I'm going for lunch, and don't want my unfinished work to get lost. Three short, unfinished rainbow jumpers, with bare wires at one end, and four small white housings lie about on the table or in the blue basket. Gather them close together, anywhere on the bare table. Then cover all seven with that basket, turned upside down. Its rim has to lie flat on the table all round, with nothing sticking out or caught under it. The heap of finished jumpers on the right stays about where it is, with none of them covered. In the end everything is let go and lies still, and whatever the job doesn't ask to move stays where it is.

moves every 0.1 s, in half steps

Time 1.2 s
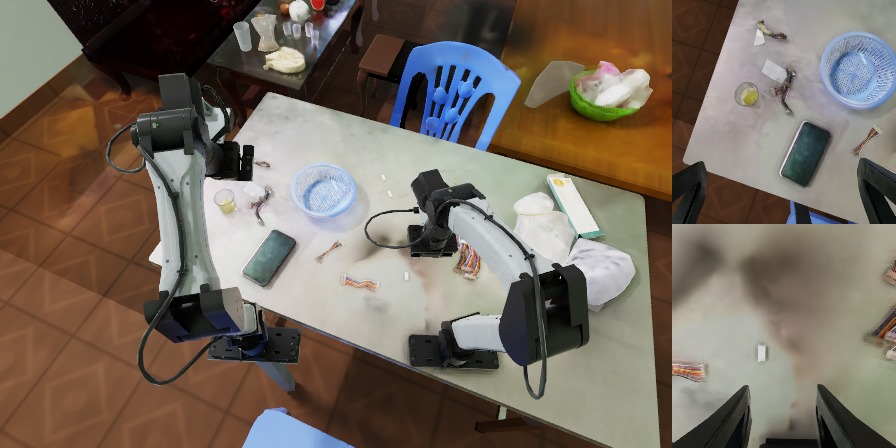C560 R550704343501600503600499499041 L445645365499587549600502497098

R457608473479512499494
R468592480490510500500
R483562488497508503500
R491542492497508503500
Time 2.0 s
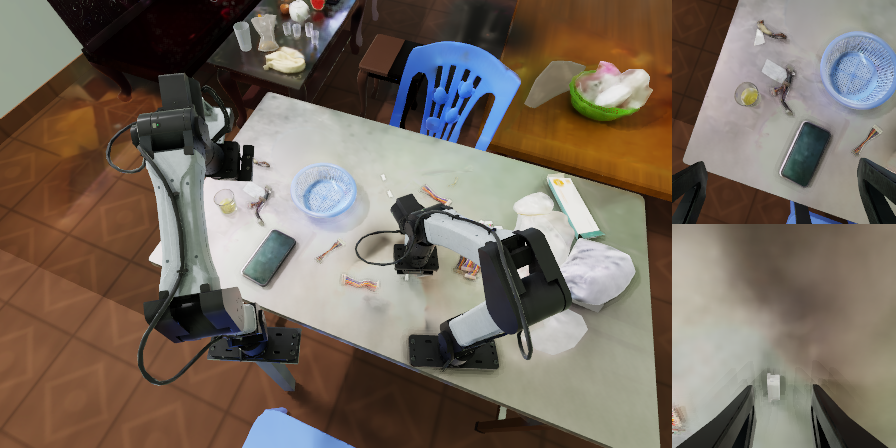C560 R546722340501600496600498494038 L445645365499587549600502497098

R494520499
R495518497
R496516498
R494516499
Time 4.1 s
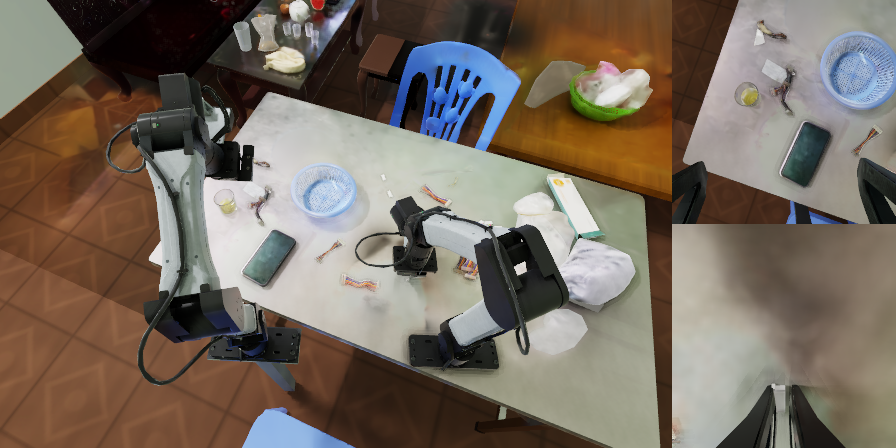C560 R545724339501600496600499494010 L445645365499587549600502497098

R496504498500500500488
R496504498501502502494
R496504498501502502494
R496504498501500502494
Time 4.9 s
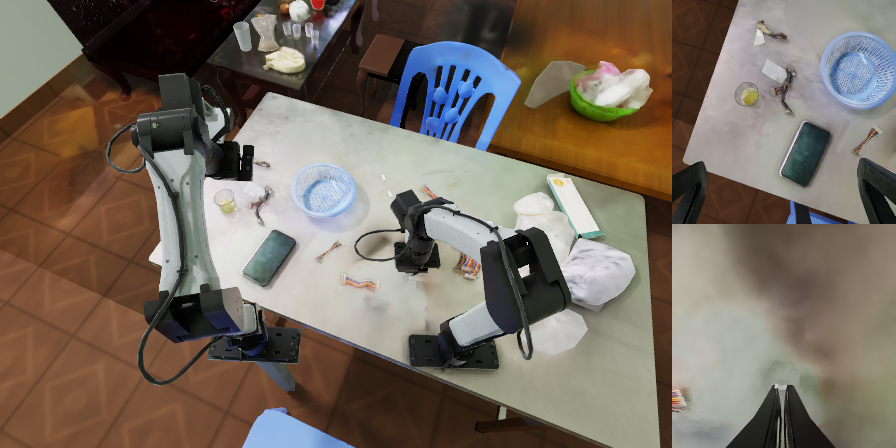C560 R546716342502600494600498496006 L445645365499587549600502497098

R511450660522482505494
R525476658514480499494
R529486659513478497494
R528484665516478497494
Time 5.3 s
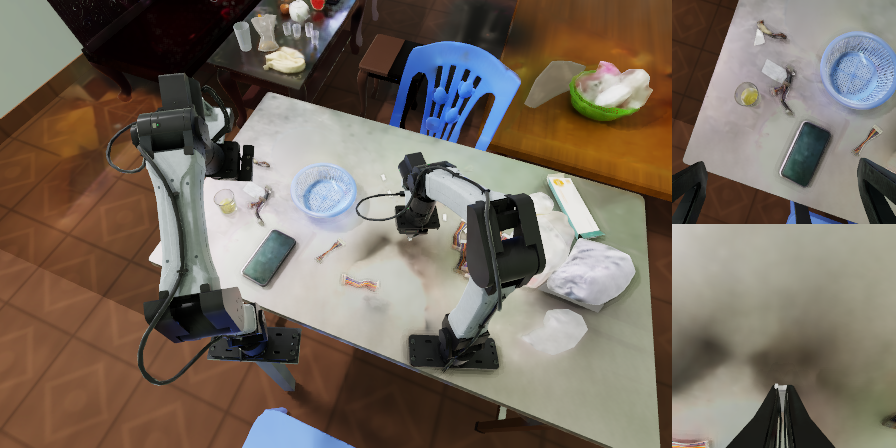C560 R548714367500600500600500502006 L445645365499587549600502497098

R529484669519478498494
R531482668519478498494
R532484664517478496494
R533486661515480496494
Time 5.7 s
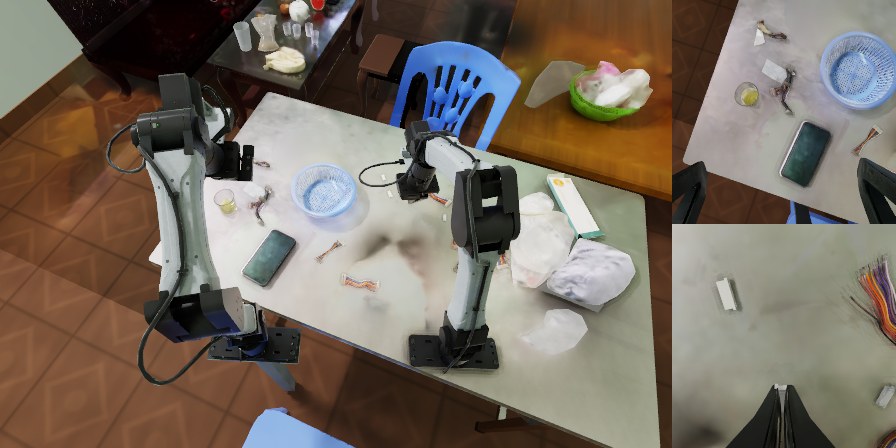C560 R551714394499600508599500511006 L445645365499587549600502497098

R534486660515480496494
R534488663516480497494
R529510625509484498494
R523532592500488497494
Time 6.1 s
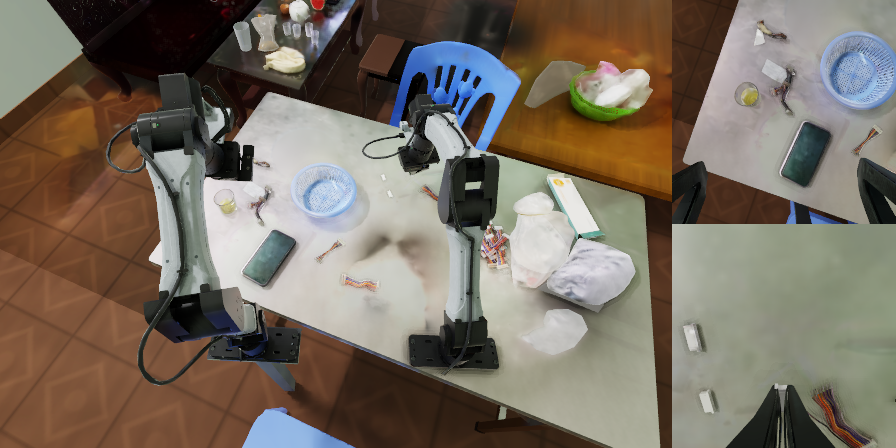C560 R555715417500599512598498519006 L445645365499587549600502497098

R518538547496492498494
R513534528502494499494
R514514514
R514506514
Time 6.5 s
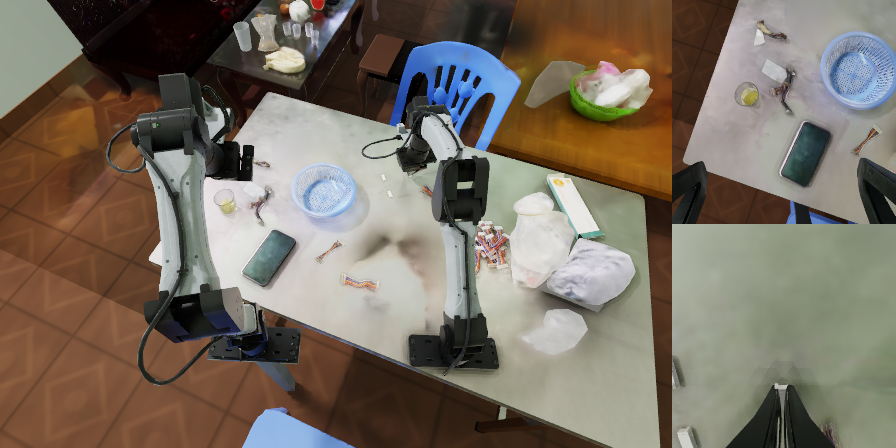C560 R555721421500599511598498522006 L445645365499587549600502497098

R514510504
R515508503
R515504503
R514502504
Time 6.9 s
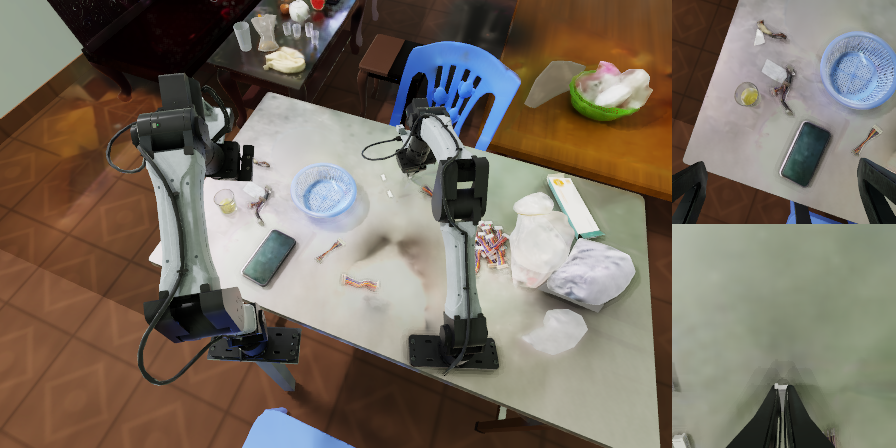C560 R555722421500599511598498522006 L445645365499587549600502497098

R515500503
R514500504
R514500504
R513500503
R507500502
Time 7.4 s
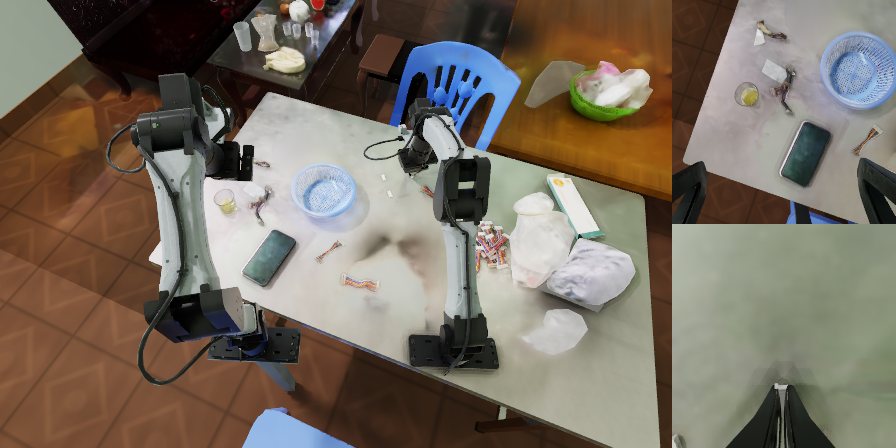C560 R557722422500599511598498522006 L445645365499587549600502497098

hold
hold
hold
R498500501500500500514
R498500501500500500514
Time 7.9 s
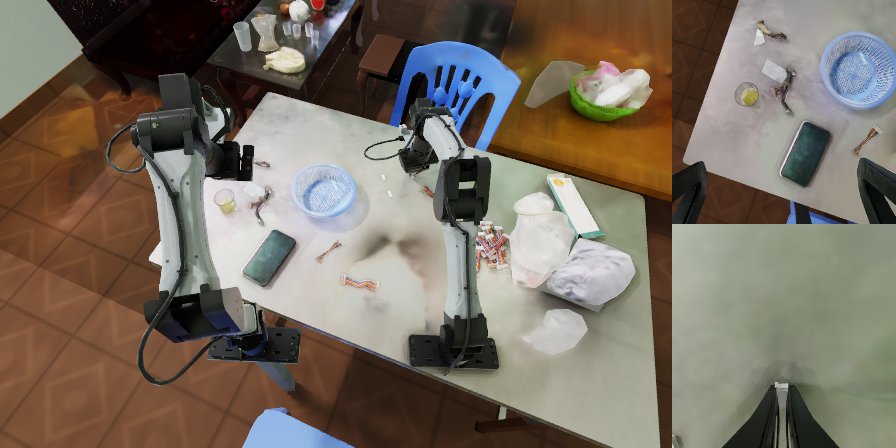C560 R557722422500599511598498522014 L445645365499587549600502497098

R500500500500500500511
hold
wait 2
R498476501503496500500
R500452500507492499500
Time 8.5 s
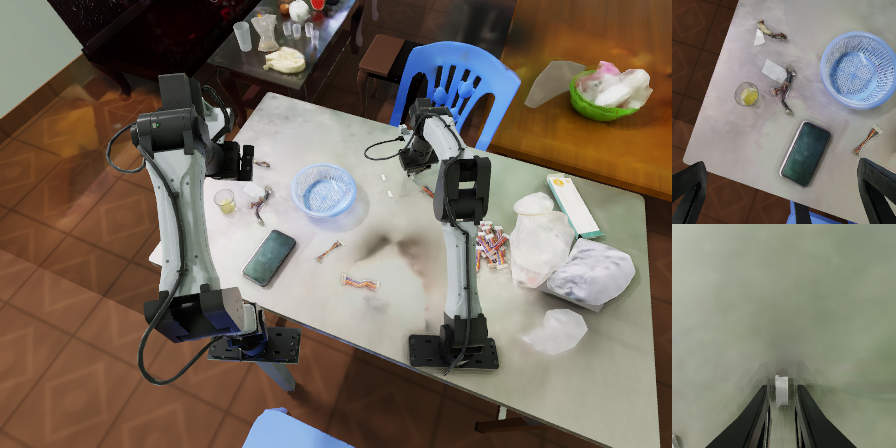C560 R557722422500599511597497523019 L445645365499587549600502497098

R508438488506482498505
R518424475505472496505
R531426459500464497511
R541436452496458498509
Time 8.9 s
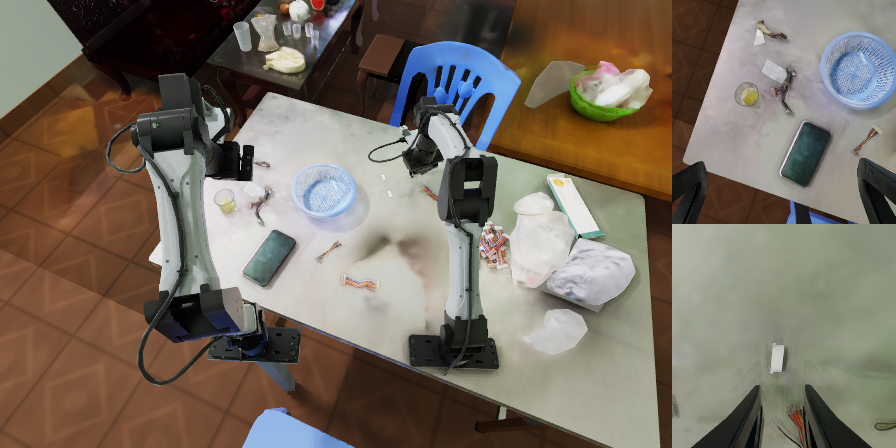C560 R560718417500600508594497535030 L445645365499587549600502497098

R543454445490456498512
R540466442487452497508
R536478443487448497513
R536482445487444497510
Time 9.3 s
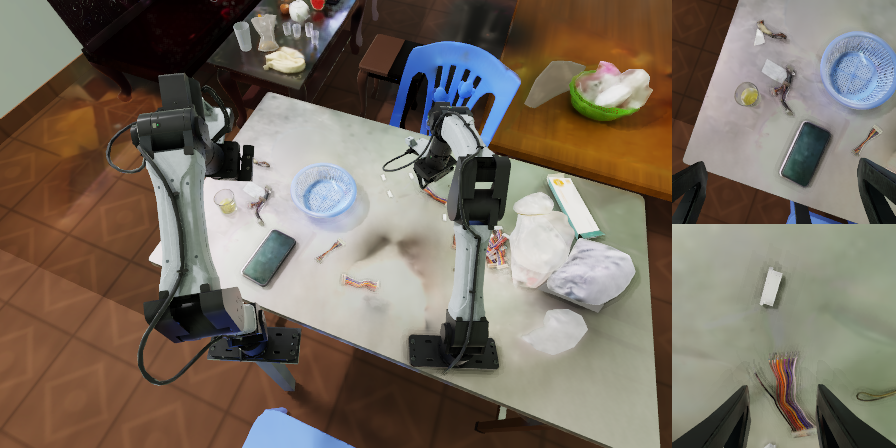C560 R568718407501600498583500555047 L445645365499587549600502497098

R529496459493460498505
R521512472499474498500
R513506487504486499500
R508490494506492498500
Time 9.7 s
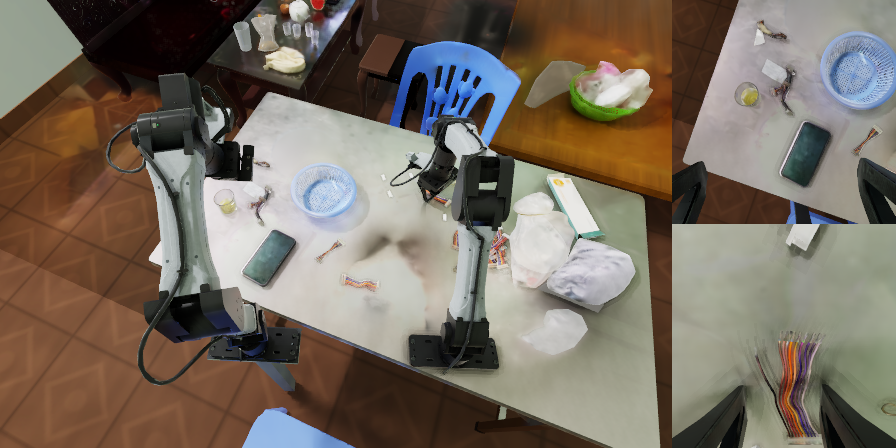C560 R570724402501600493575504566049 L445645365499587549600502497098

R506480501509496498500
R506486501507498499500
R506492501
R506496501
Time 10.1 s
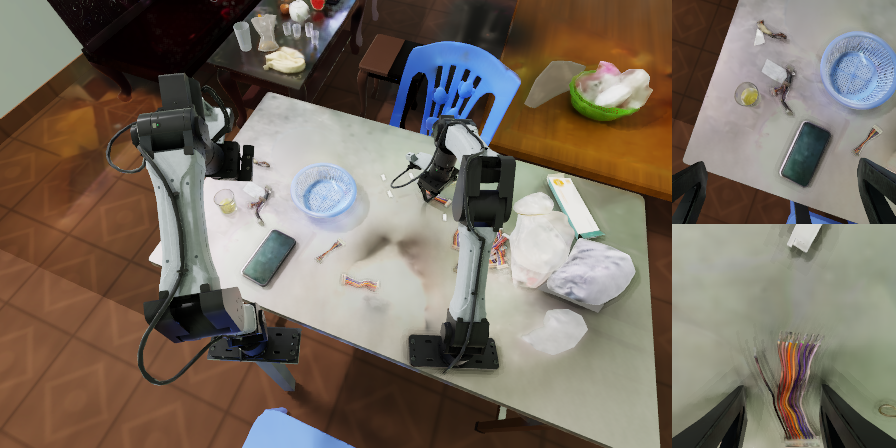C560 R571724402501600495574502567049 L445645365499587549600502497098

R504502499
R506506498
R505506496
R505506493
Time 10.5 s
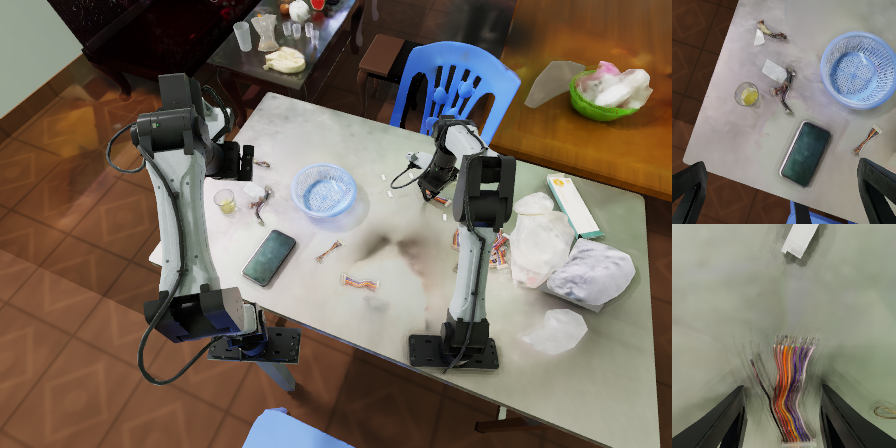C560 R571724403501600497574501567049 L445645365499587549600502497098

R505504493
R505504493
R505504493
R505504493
R505504493
R505504493
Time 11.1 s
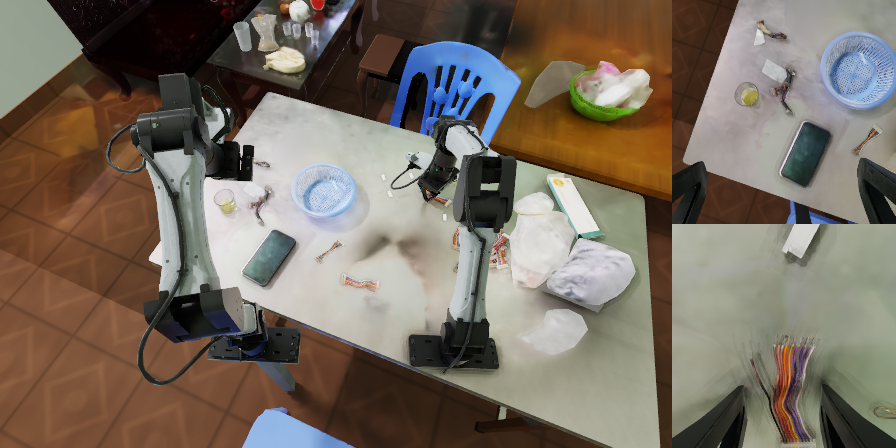C560 R571724403501600497574501567049 L445645365499587549600502497098

R503504495
R503504495
R503504495
R503504495
R503504495
R502504496
R502504496
R502504496
R502504496
R502504496
R502504496
R502504496499502498460
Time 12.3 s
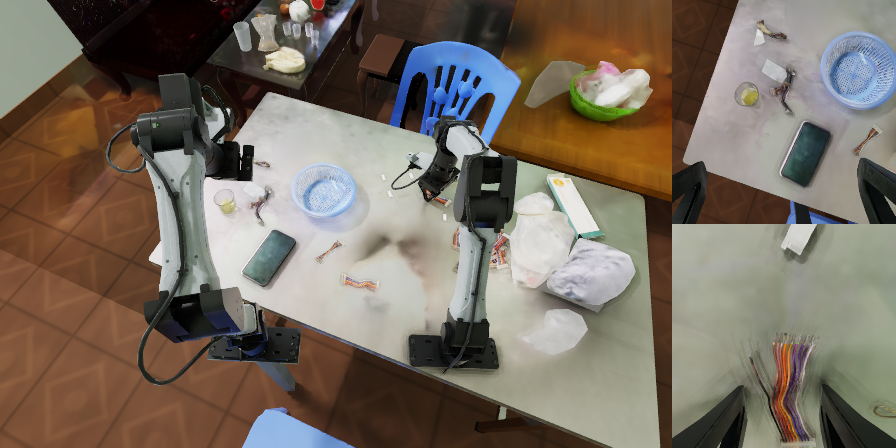C560 R572724403502600498574500567039 L445645365499587549600502497098

R502504496499502498460
R493504495497500500472
R489504496497498500481
R489504496497500500481
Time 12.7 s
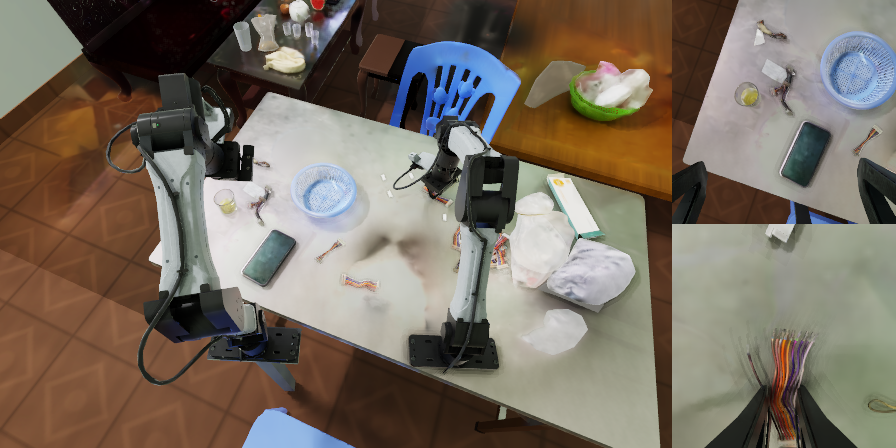C560 R573724403502600498575500566020 L445645365499587549600502497098

R490504498497500500481
R490480498498502501490
R493458498498506501490
R488436507500510500490
R481418528510514500490
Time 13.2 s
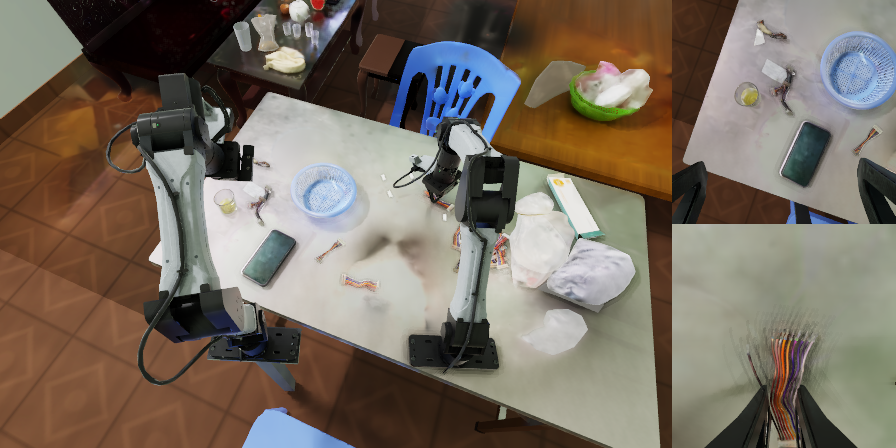C560 R572721398501599490577505563020 L445645365499587549600502497098

R463424556520524499490
R445440560521532501490
R433458560520536502490
R429474555518538503490
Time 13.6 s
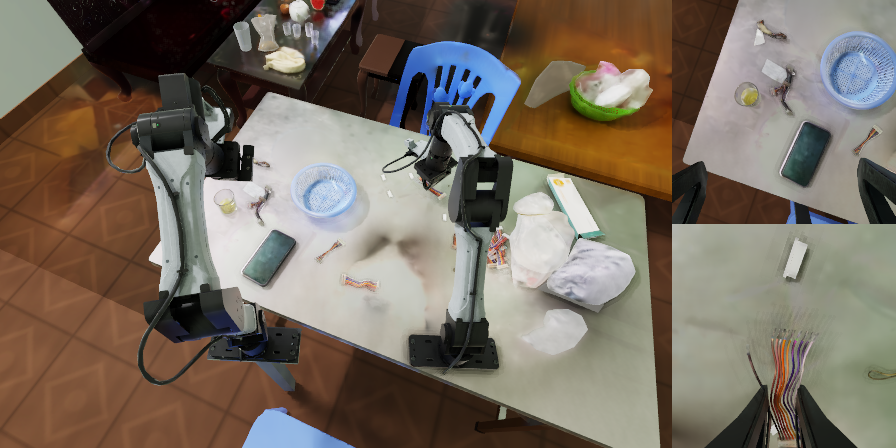C560 R565715404502600496585501552020 L445645365499587549600502497098

R429480552517540505490
R429478555517540505490
R429476555518542506490
R429480555518546506490
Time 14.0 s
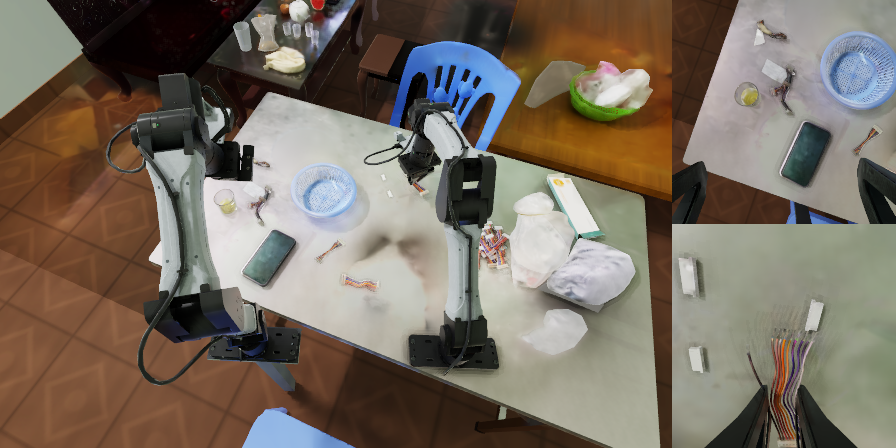C560 R554716410501600499594499535020 L445645365499587549600502497098

R440498546517536505490
R450514540514526504490
R470512532514516504490
R483504524510508502490
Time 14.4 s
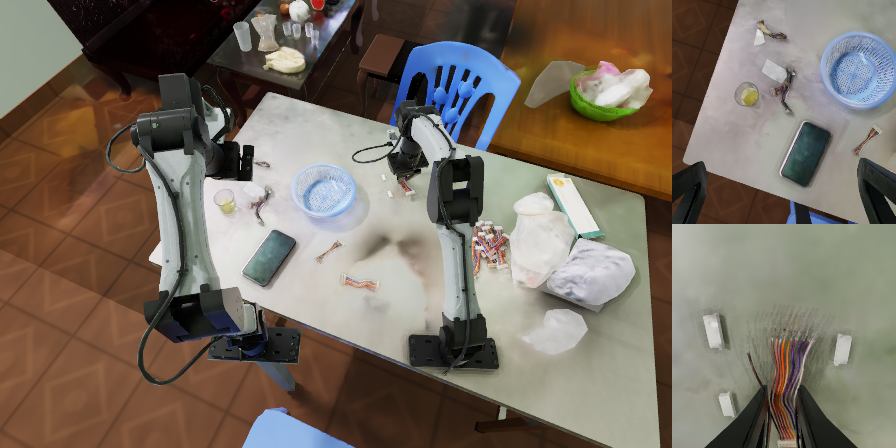C560 R548720413500600503597499523020 L445645365499587549600502497098

R490500516507504502490
R490504516507502502490
R490508516507500502490
R490508513507500502490
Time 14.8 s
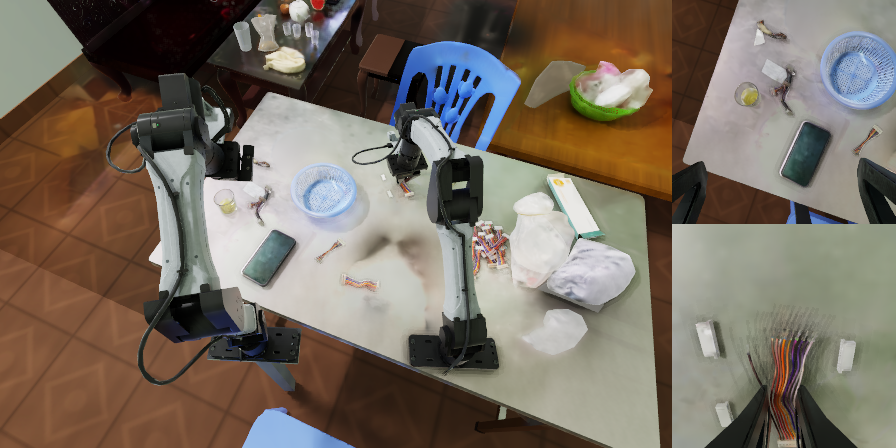C560 R548722413500600503598499522020 L445645365499587549600502497098

R491504515507500502490
R491498515506500501490
R491492518507498502490
R489490519508498501490
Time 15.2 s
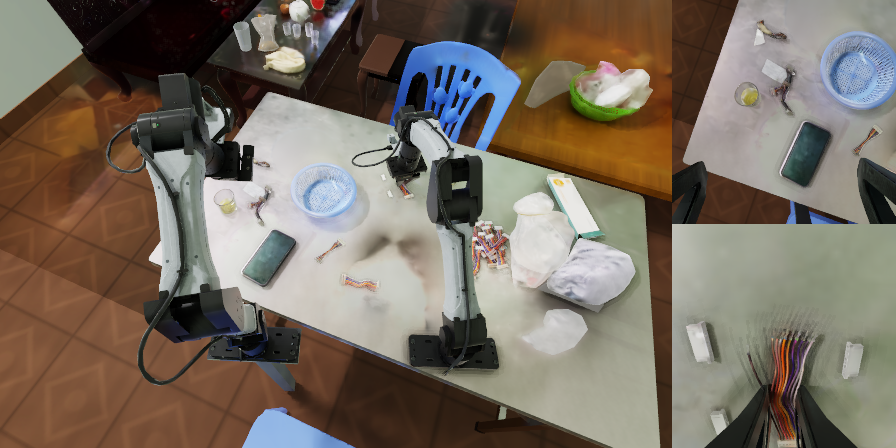C560 R548723413500600502598499521020 L445645365499587549600502497098

R489488519508498501490
R489488519508498501490
R489488519507498502490
R490490516507498502490
R490490516507498502490
R492490512
R495492509
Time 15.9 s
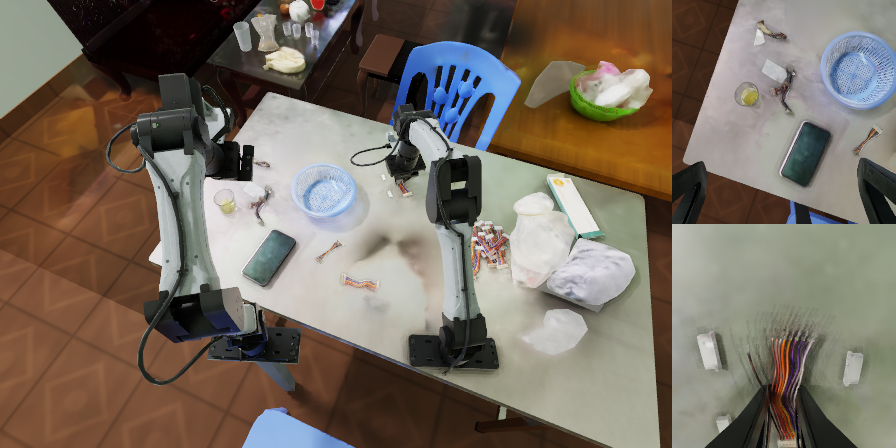C560 R547723415500600505598499522020 L445645365499587549600502497098

R498492504
R501496502
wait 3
R502498499500500500514
R502498499500500500514
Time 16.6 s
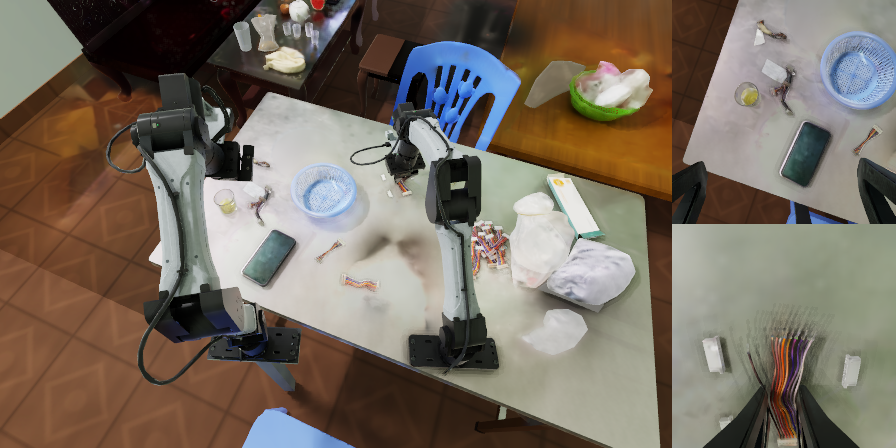C560 R547722416500600506598499522027 L445645365499587549600502497098

R502498499500500500511
hold
hold
hold
R503462495500506500500
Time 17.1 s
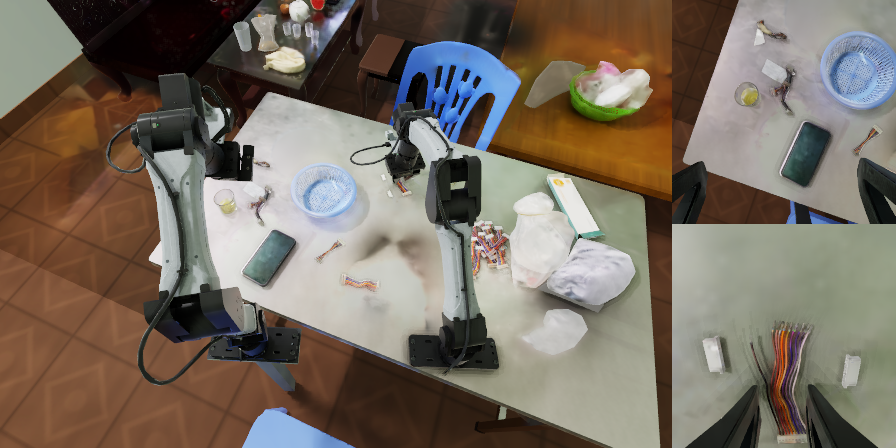C560 R547722415500600505598499522032 L445645365499587549600502497098

R508426491500510500500
R543428460500518500500
R575444434501524502500
R606462399496530501500
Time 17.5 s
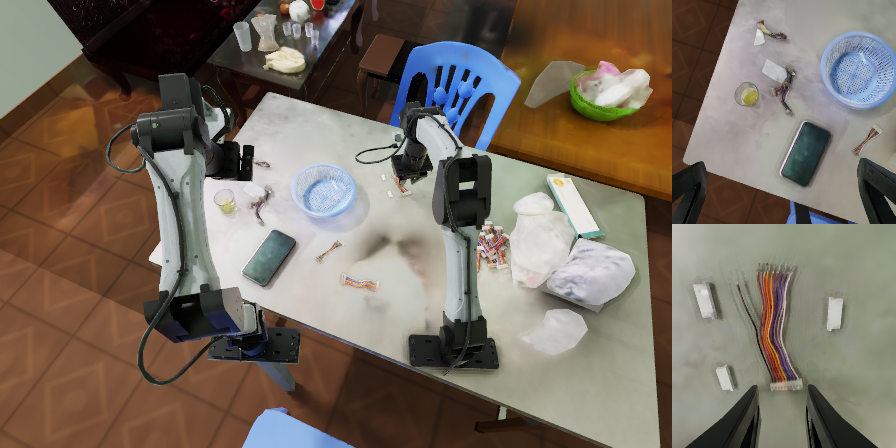C560 R553716406500600500599500516032 L445645365499587549600502497098

R621466392496534501500
R615478391494532499505
R607488390494530499505
R575516418497522500500
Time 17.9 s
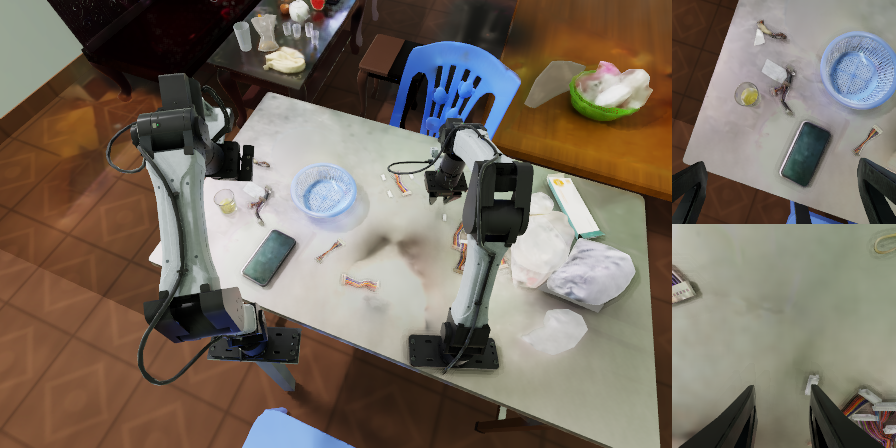C560 R572715389500600495600500498037 L445645365499587549600502497098

R548538445500514500500
R520540471
R508528478
R506516488
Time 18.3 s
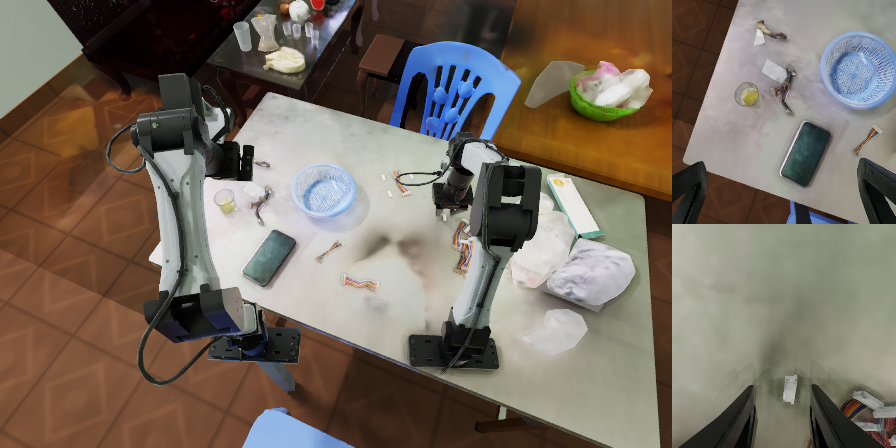C560 R575722385500600496600500494037 L445645365499587549600502497098

R506516488
R506516488
R506518488
R506516488
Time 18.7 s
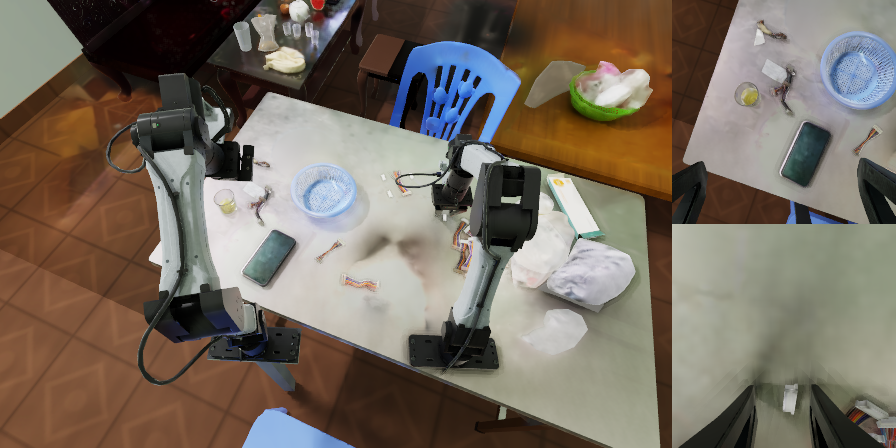C560 R575723386500600497600500494037 L445645365499587549600502497098

R505514483
R506512485
R506512485
R504510486
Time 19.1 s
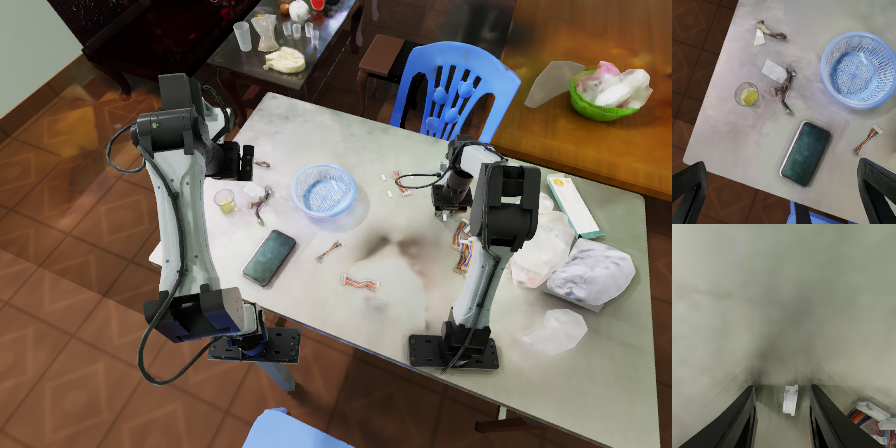C560 R575724385500600497600500494037 L445645365499587549600502497098

R504510486
R504508489
R504506492
R504506492
R504504492
R504506492
R504506492
R504506492
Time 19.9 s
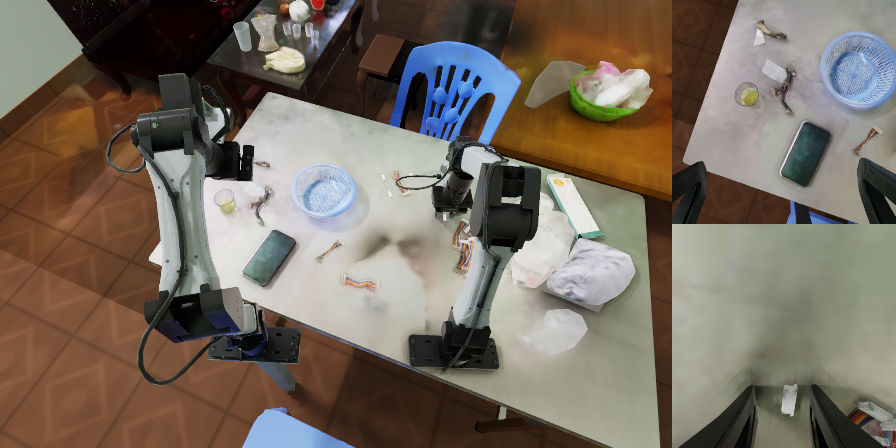C560 R575724385499600497600501494037 L445645365499587549600502497098

R504506492
R504504492
R504506492
R504506492
R504506492496500498463
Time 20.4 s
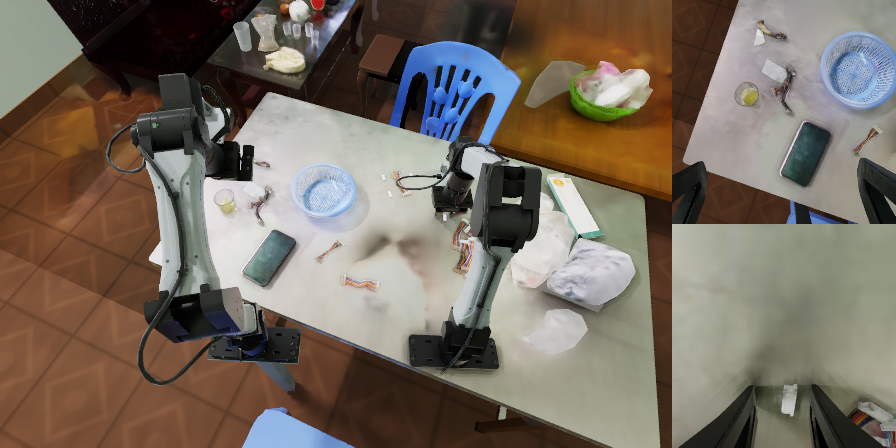C560 R576724385500600497600500494024 L445645365499587549600502497098

R502504493496500498463
R495504494497498500488
R493504495497498500494
R493504495497498500494
R495504497497498500494
R497474497497496500494
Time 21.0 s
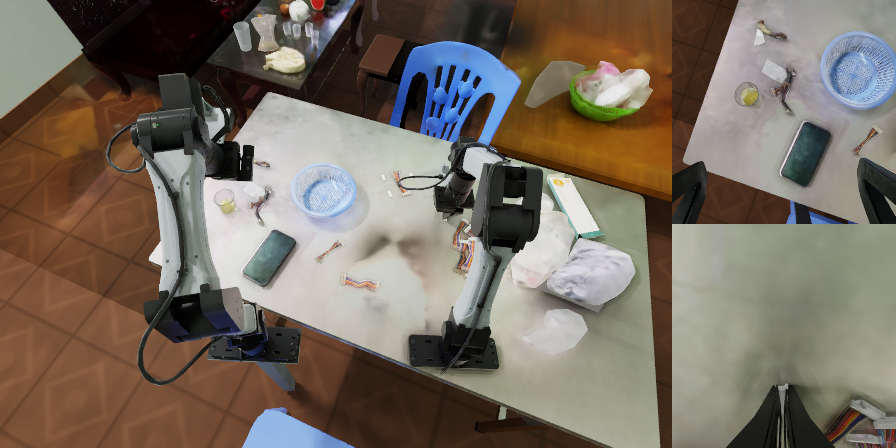C560 R577724384500600496600500494006 L445645365499587549600502497098

R496442498497492500494
R480424542506478498494
R463408604523464497494
R445428642529454497494
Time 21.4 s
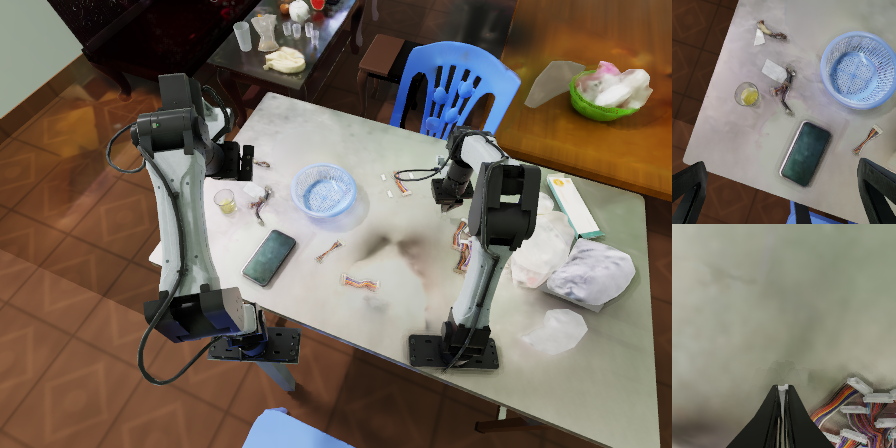C560 R573716388500600494600500505006 L445645365499587549600502497098

R435460640524450498494
R434482635519450498494
R435484632519450498494
R449496608514460499494
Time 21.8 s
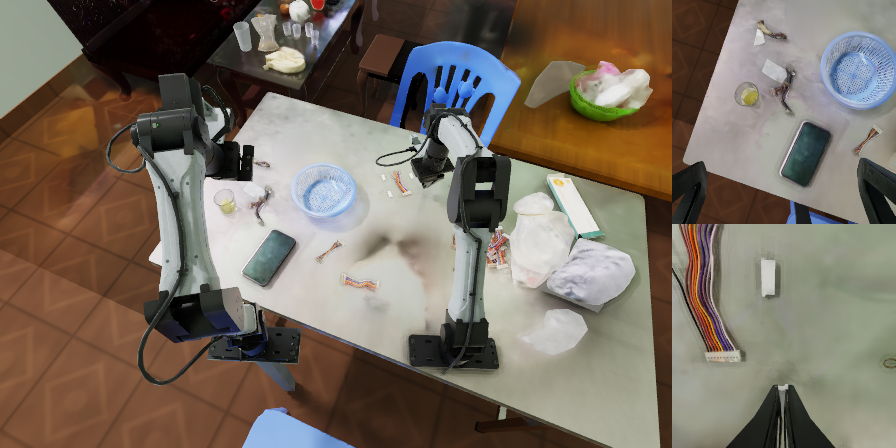C560 R562716407501600499595499530006 L445645365499587549600502497098

R464512580507472499494
R482516548504484499494
R492514535507492499494
R495498525510496500494
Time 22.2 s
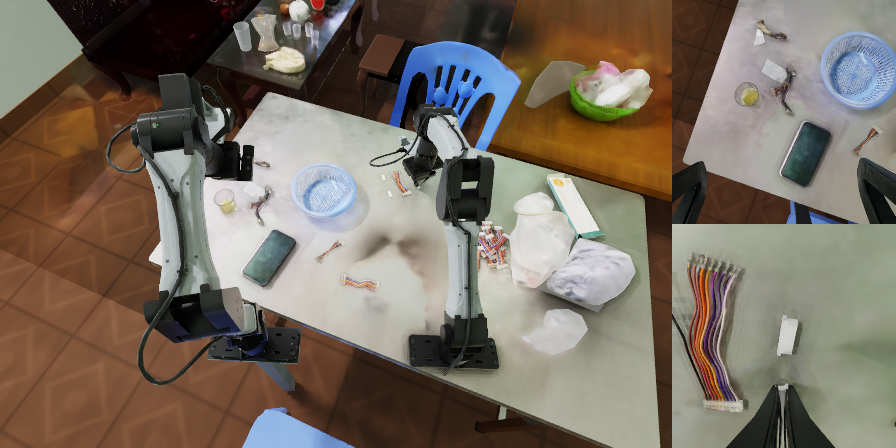C560 R560723412501600496593500538006 L445645365499587549600502497098

R493490526511498501494
R495492522510498500494
R494494518508498501494
R494494518508498501494
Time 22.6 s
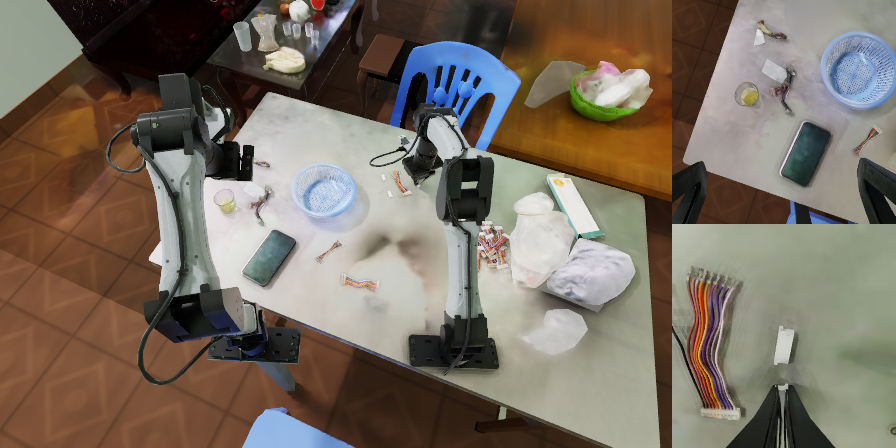C560 R560723413501600498592500538006 L445645365499587549600502497098

R494492515507498499494
R494490515507498499494
R494490515507498499494
R494490515507498499494
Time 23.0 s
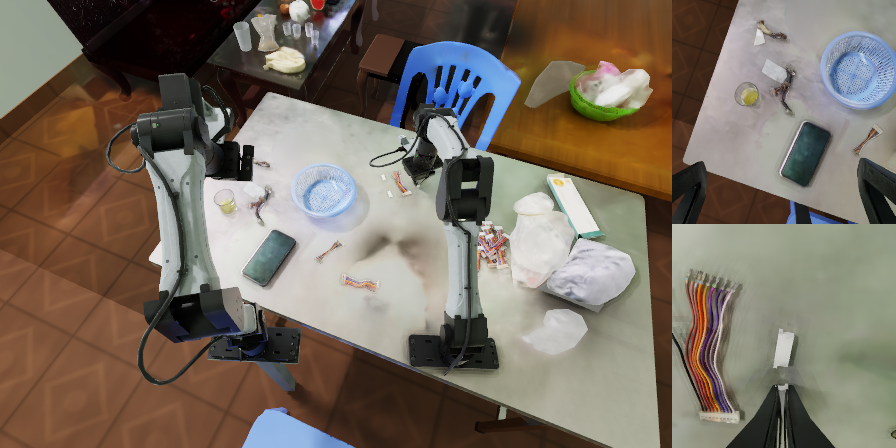C560 R560723414501600499592499538006 L445645365499587549600502497098

R494490512
R498490510
R499490508
R501490507
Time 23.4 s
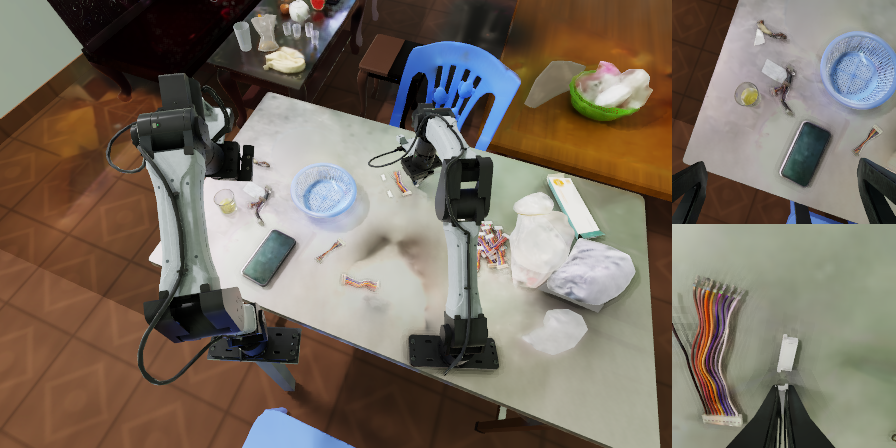C560 R559723414501600500592499539006 L445645365499587549600502497098

R501490507
R499490506
R499490506
R499490506
R499492506
R499492506
R500494503
hold
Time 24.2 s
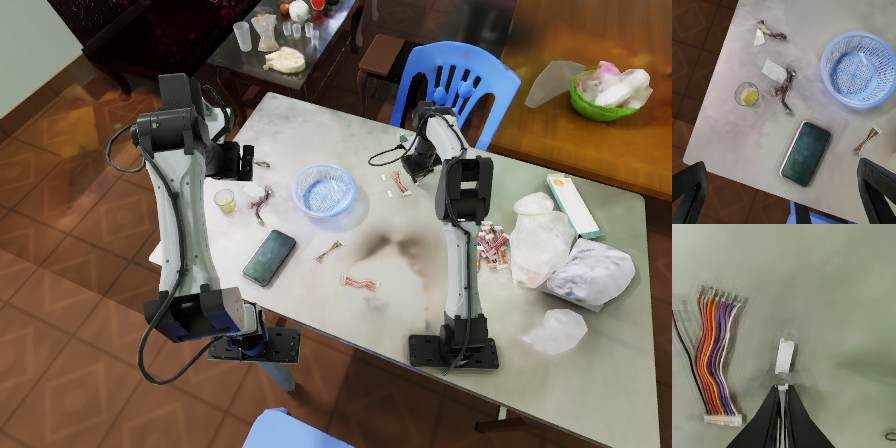C560 R559722415501600501592499539006 L445645365499587549600502497098

hold
hold
R500500497498500501514
R500500497498500501514
R500500497500500500510
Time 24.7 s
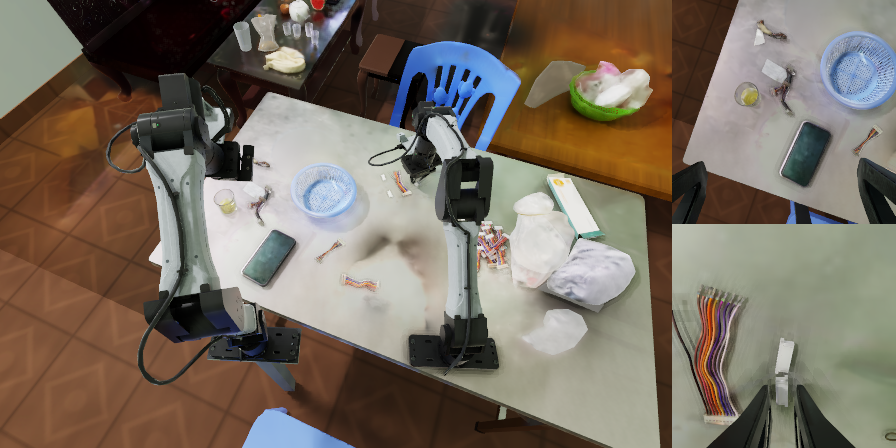C560 R559722415501600501592499539019 L445645365499587549600502497098

hold
hold
hold
R499464496504486499500
R498430491512470498500
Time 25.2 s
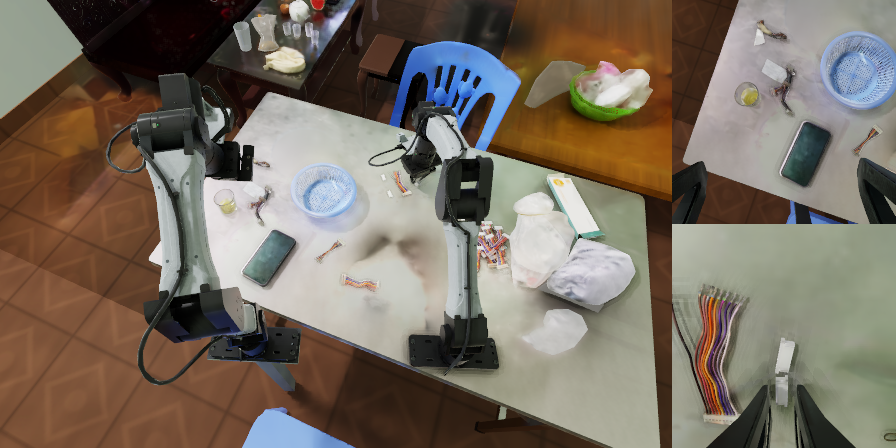C560 R559722415501600502591498542019 L445645365499587549600502497098

R474428449509456498505
R450438409506450498505
R430464379500446497507
R425488365496446498505
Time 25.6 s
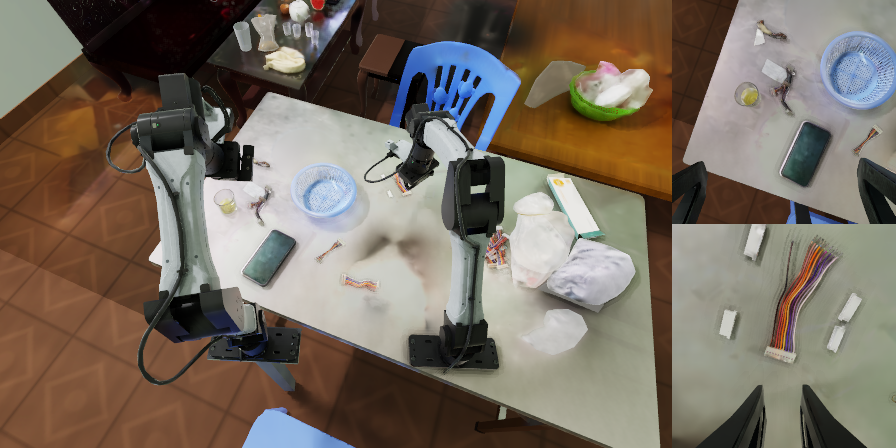C560 R551713400501600505577496563027 L445645365499587549600502497098

R429498362495448497506
R433500364495450497505
R433496366496450498507
R434496368496450498505
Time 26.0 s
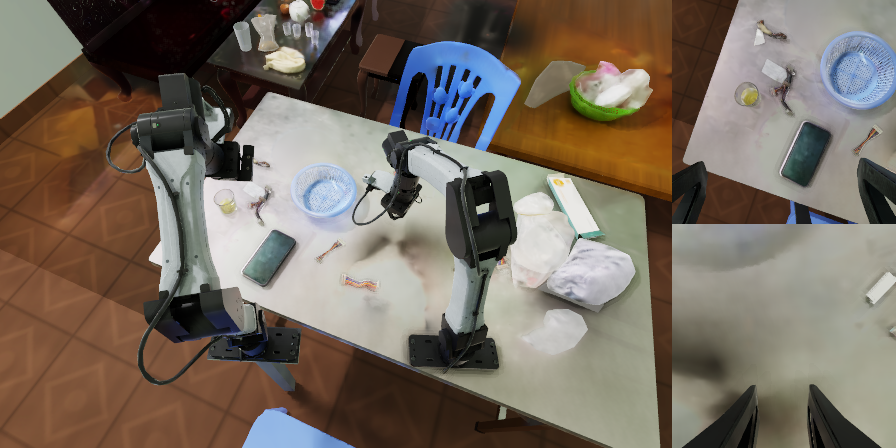C560 R539713377501600502556498583035 L445645365499587549600502497098

R436498369496452498506
R436502369497452497505
R434502368497454497507
R436504367495454497505
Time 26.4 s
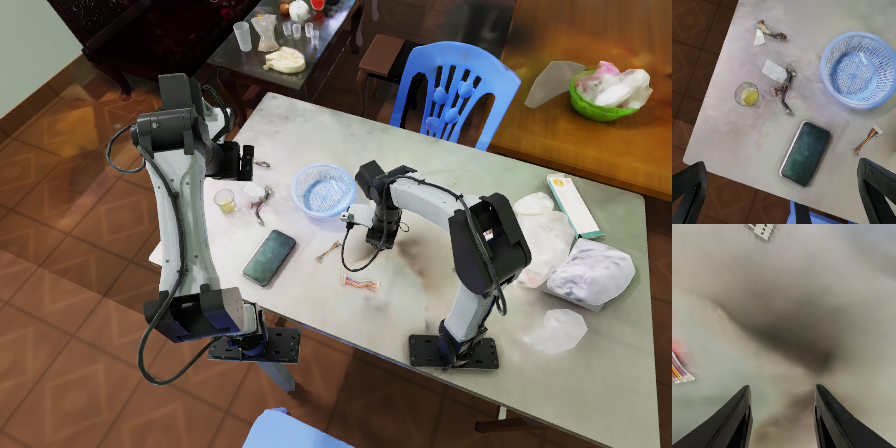C560 R527712354502600501530499595044 L445645365499587549600502497098

R438508370495456497506
R442514372495456497505
R462538405495472497500
R479558442499488498500
